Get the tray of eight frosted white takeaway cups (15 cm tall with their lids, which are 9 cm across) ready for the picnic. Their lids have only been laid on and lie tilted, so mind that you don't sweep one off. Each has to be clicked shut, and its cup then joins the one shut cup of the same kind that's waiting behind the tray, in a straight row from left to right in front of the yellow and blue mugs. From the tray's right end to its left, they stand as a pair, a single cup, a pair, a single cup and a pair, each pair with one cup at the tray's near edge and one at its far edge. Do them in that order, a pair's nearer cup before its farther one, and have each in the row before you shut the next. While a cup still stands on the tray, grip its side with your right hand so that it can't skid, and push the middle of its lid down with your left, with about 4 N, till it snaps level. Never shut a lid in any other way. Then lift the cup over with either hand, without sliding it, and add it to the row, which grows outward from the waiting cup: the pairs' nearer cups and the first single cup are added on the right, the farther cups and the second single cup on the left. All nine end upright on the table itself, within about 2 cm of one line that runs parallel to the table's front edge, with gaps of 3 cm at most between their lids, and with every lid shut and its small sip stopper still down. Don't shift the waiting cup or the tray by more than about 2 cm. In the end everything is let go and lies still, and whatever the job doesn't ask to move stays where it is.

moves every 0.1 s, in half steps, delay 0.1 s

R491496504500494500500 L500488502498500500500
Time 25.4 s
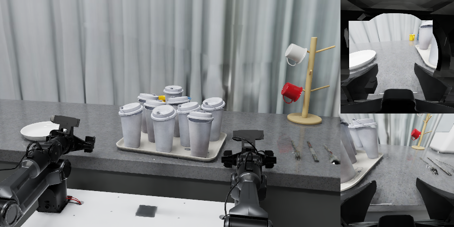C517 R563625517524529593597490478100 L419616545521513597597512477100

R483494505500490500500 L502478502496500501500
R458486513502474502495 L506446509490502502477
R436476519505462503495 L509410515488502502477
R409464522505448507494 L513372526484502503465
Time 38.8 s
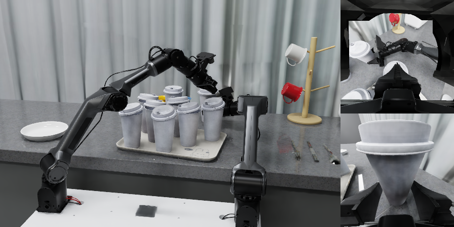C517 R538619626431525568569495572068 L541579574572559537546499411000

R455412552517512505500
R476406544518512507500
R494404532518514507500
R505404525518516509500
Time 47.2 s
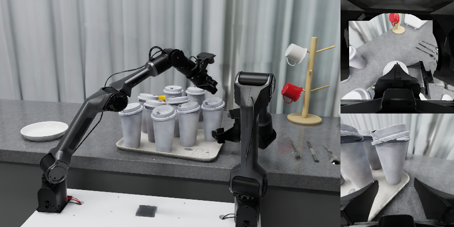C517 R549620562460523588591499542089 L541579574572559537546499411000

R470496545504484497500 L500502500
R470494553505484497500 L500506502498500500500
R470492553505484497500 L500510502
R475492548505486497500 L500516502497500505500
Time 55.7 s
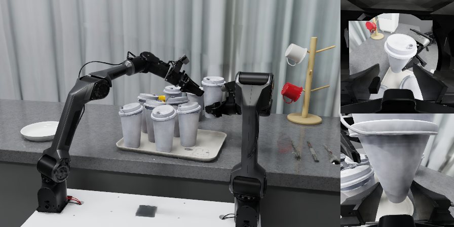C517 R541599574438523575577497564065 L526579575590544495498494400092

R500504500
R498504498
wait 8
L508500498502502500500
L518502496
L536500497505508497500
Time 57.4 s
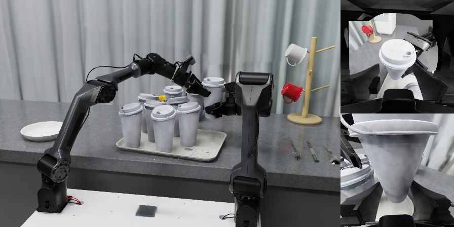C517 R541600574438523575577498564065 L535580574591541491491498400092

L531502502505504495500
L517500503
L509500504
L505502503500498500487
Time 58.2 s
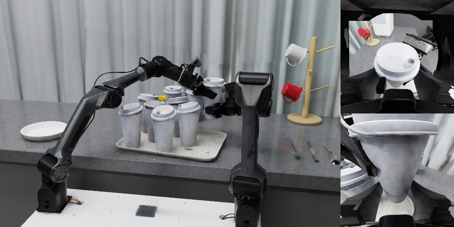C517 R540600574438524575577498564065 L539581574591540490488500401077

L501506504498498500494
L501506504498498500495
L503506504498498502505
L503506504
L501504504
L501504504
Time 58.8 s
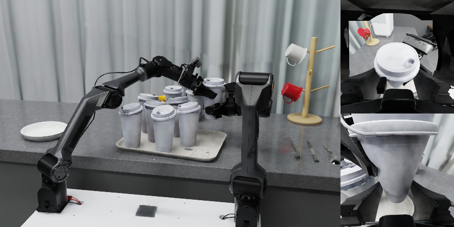C517 R540600574438524575577498564065 L539581574591540489488500401076

L501504504
L501504504
L501504504
L501504504
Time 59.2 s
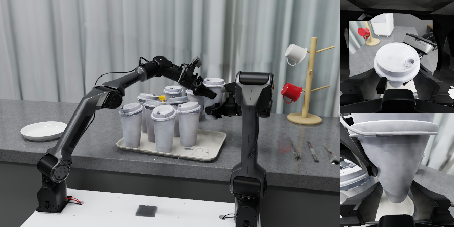C517 R540600574438524575577498564065 L539581574591540489488500401076

L500502502
L502502502
L500502502
L500502502
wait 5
L500500500500500500507
R500500500
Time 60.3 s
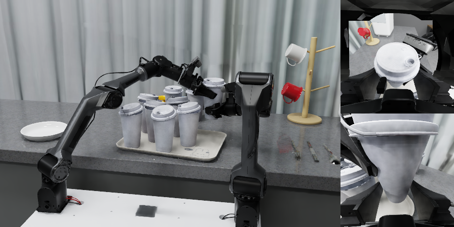C517 R540600574438524575577498564065 L539581574591541490489500401076

R502500500500500500516
R502500498500500500516
R510496490502504500519
R516494480502508498510 L497490496506504499500
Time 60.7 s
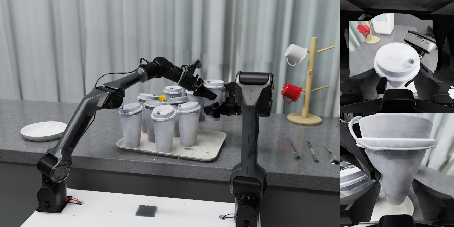C517 R541600574439523575577497564085 L539583575590542489490497401076

R527488460504512497505 L496484501508500498500
R531488443504516499500 L495484503506498499500
R521500422504518501500 L488482523506486499500
R506510409504518501500 L482476542504476497500
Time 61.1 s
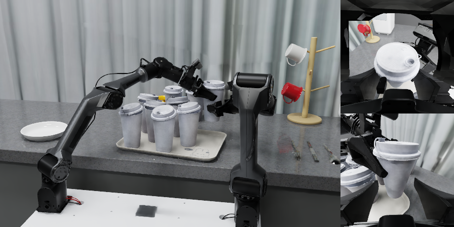C517 R545596568444521580581493558089 L539583575590542491491497400076

R475536407501512504500 L469464571503458495500
R452558412499510506500 L458456594503446495500
R432584434495506507500 L446448617503434495500
R421602453493506505500 L440446630505428495500
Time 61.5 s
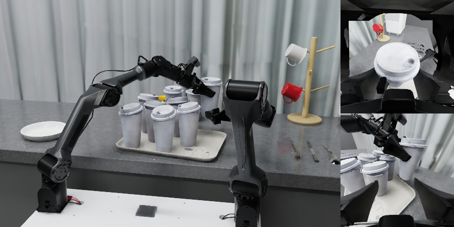C517 R540599554449517584585492553089 L536582585590543510512498401076

R434600475493506504500 L429450626505430495500
R448592486492506502500 L418450620509436496500
R468570494492504500500 L398460604509448496500
R478554494492502500500 L383462589511458496500
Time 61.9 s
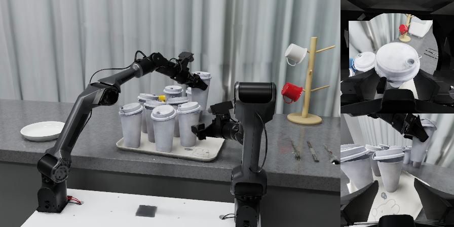C517 R528612550452517586587493549089 L526580604579545541548496412076

R484538493494498499500 L364470572514472497500
R486530491494494499500 L353478560516480499500
R485526489494492499500 L349482561516486499500
R485524487494492499500 L352482564516488499500
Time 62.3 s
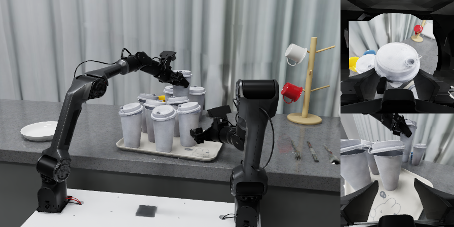C517 R529614550455518587588494547089 L507580612575545549557496418076

R485522487494492499500 L360484575514488499500
R485522487494492499500 L367488580513490502500
R487516488496492499500 L390508581511494502500
R488510490498492500500 L410530581507498505500
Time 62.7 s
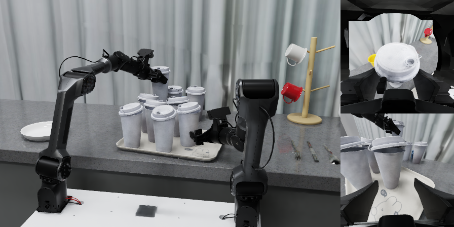C517 R528616550454520587588495548089 L485578624572540557562499422076

R491502494 L443562583505502503500
R493498497 L465584580503506504500
L485584568503510504500
L497574556505512503500
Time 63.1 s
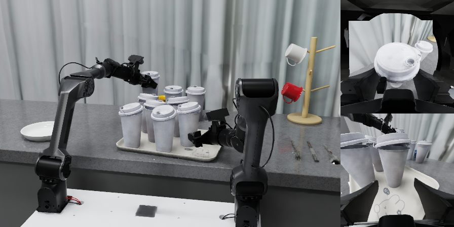C517 R526617548451520585586495551089 L476589637571540558563500422076

L501546535504510501500
L502524520504510501500
L499500506504508501500
L498486498504506501500
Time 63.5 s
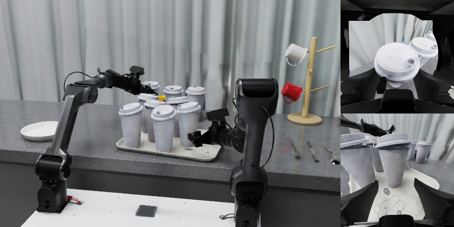C517 R526616548451520585586495551089 L476601644573541555561500420076

L497482495504506499500
L497482495504506499500
L496482493504506499500
L496484493502506502500
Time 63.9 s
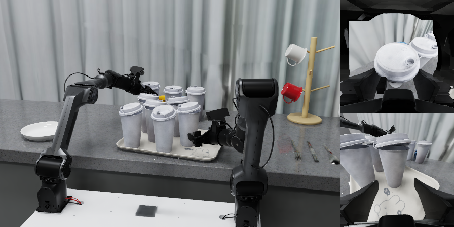C517 R526617548451520585586495551089 L476601644573540555560501420076

L499486494
L499488496
L499496496
hold
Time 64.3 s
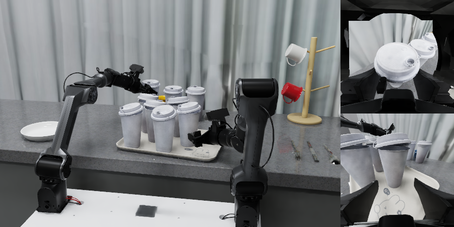C517 R526617548451520585586495551089 L476598644574539554558502419076

hold
hold
hold
hold
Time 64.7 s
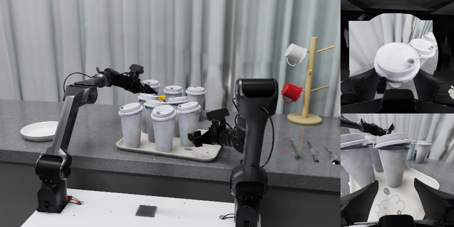C517 R526617548451520585586495551089 L476599644574540554558502419076

hold
hold
hold
hold
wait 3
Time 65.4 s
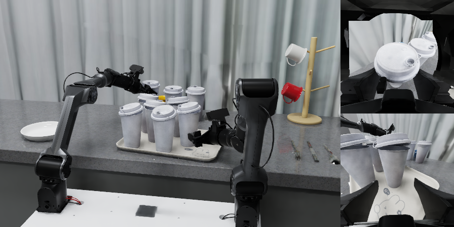C517 R526617548451520585586495551089 L476599644574540554558502419076

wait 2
L504504501500500500505
L506508501
L510516500498502500500
L513524502496502501500
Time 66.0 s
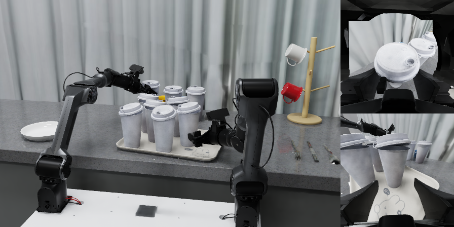C517 R526617548451520585586495551089 L476599644574540554558501419076

L513528504494502501500
L513534504494502501500
L513534504494502501500
L513528502
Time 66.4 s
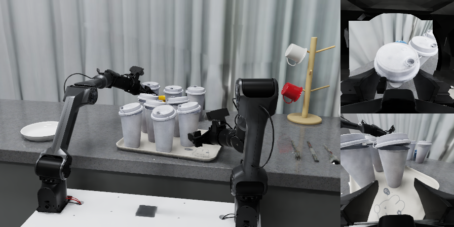C517 R526617548451520585586495551089 L476601644574541553558500419076

R495502507500498500500 L512520500
R489502515498494500500 L512516500
R475500529498490500500 L512512498498504500515
R464496542500486500500 L511512496498502500515
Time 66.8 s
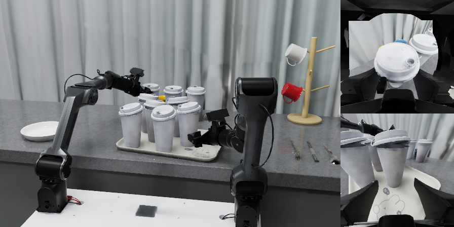C517 R526618550450521584585496552089 L476603644574542553558500419080

R456494547502484500500 L502506489496502501516
R458492547502486500500 L492502481496500501507
R464490542504488499500 L477488468496498501500
R468488535504490499500 L461472459496496501500
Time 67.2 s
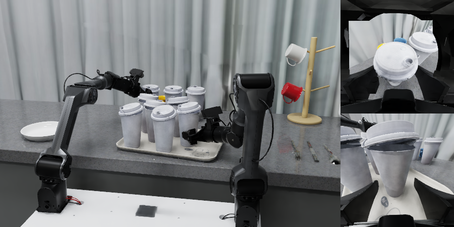C517 R520618557444522580582497558089 L475604642573544552559498419096

R480490520504494499500 L454452444496498501490
R488490511 L452440432498502500490
R492492502 L464432413498510500471
R494492501 L478430400496516501476
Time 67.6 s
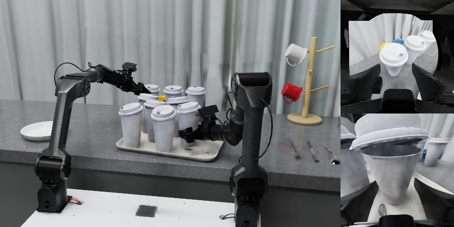C517 R518618561442522578580497560089 L466592631573544553560497420075

R496498499502498498474 L502438389495518505465
R497502496500498498474 L522448385493520507476
R497498496500500500486 L550466384488516511468
R497498495500498500495 L573480385484512513479
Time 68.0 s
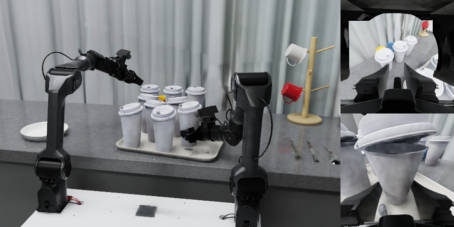C517 R517619561441522578580498560068 L465578615575545548554500416036

R495498495 L596496387483508516474
R495498495 L605506391483504516484
R495498495502498498506 L611514400483498516489
R497498495 L612518408484492513500
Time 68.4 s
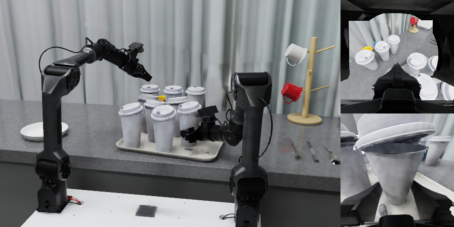C517 R517619561441522578579498561068 L480572593574554540548499412000

R497498496 L614526418490490512500
R499498496 L615526424494490509500
L616530428500494508500
L615534430501498506500
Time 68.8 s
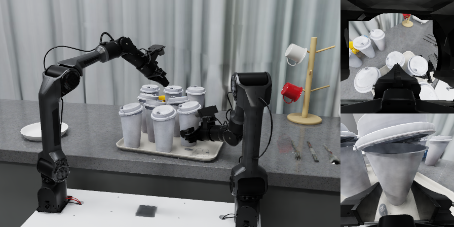C517 R517619560441522578579498561068 L499573572568563536550495414000

L601534443505502505500
L591536457507506503500
L572536482507506505500
L558534496509504504500
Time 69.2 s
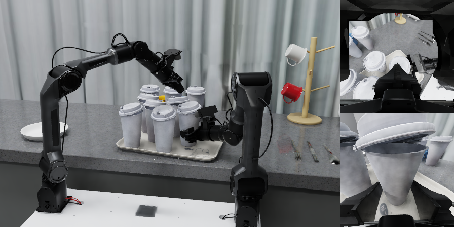C517 R517619560441523577579497561068 L510575559569565533547494412000

L541528512509500502500
L531524522511500502500
L527522525511500502500
L528522527511500502500
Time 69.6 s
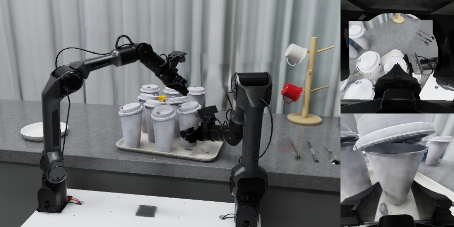C517 R517619560441523577579497561068 L512576557569565532547494412000

L526522525511500502500
L526522525511500502500
L520518520509500502500
L513512514
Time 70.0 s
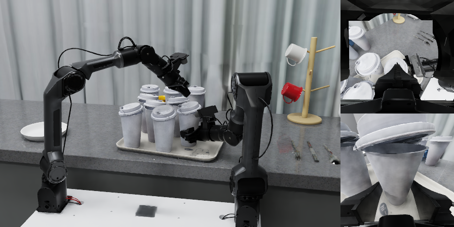C517 R517619560441523577579497561068 L515579560568565534547497412000

L505502507
L502496502
L500494500
L500494498
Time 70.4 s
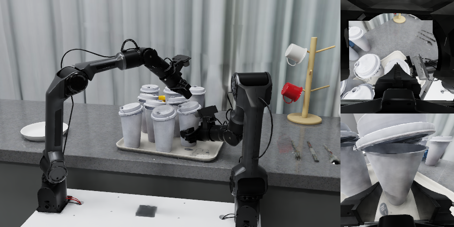C517 R517619560441523577579497561068 L516580560568565535547498412000

L500496500
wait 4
R500502500 L500506500
R500504500 L502512500498500502500
R500506500498500500500 L502518500497500505500
R500506500 L502522498497500505500
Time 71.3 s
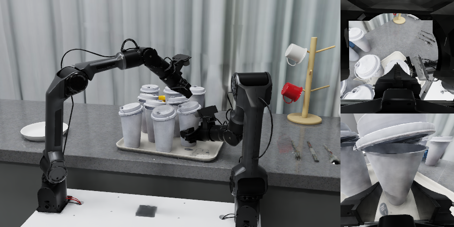C517 R517619560441523577579497561068 L516580560568564535547498412000

R500506500 L502528498495502507500
R500506500 L502528498495502507500
R500506500 L502530498495500507500
R500506500 L500532498495500507500
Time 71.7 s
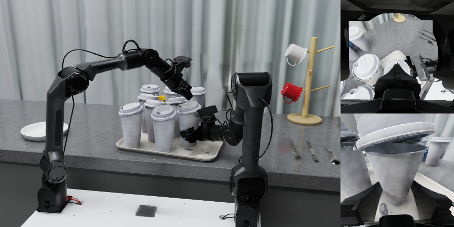C517 R517619560441523577579497561068 L517581561567566534546498411000

R500504500 L498530498495500507500
R500504500 L498532498495500507500
R500504500 L500532498495500507500
R498504500 L498528498495500507500
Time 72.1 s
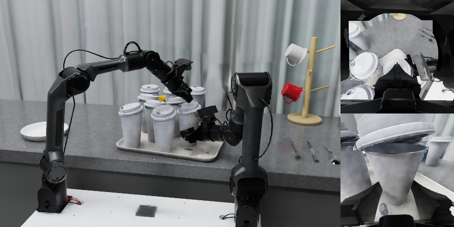C517 R517619560441523577579497561068 L517584560566567533546498411000

R498504498 L498526498495500507500
L498528498495500507500
L498526498495500507500
L495530497495500507500
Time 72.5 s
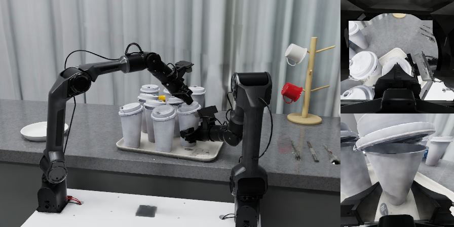C517 R517619560441522577579497561068 L517586561565569533546498411000

L493532495495500507500
L493528495495500507500
L495526497495500507500
L493532495494500509500
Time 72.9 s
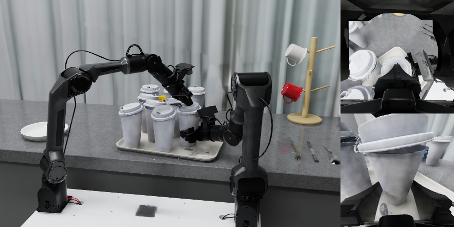C517 R517619560441522577579497561068 L517588560564569532546498411000

L493532495494500509500
L493538495494500509500
L491544496492500512500
L491542496492500512500
L491548494492500512500
L491552494491500514500
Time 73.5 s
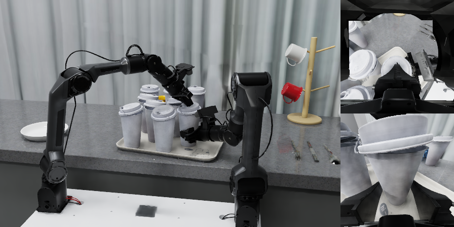C517 R517619560441522577579498561068 L517588560564569532546498411000

L489552494491500514500
L489550494491500514500
L489556494491500516500
L489556494491500516500
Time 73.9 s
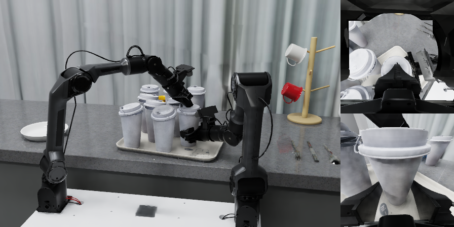C517 R517619560441522577579498561068 L517589560564570532546498411000

L489560494489500516500
L488566492489500516500
L486568493489500518500
L486572493487500519500
R500500500 L500500500500500500500
hold
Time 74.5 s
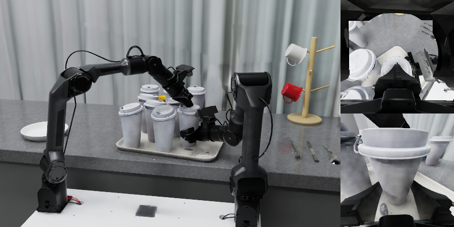C517 R517619560441522577579498561068 L517589561565569532546498411000

L498508500
L498510500
L498504500498500502507
L498498500500500500500
L489484496502500498500
R500498500 L482470489503500495500
R500488500504500501500 L456456476505502493500
R500478500506500501500 L435446462505502493500
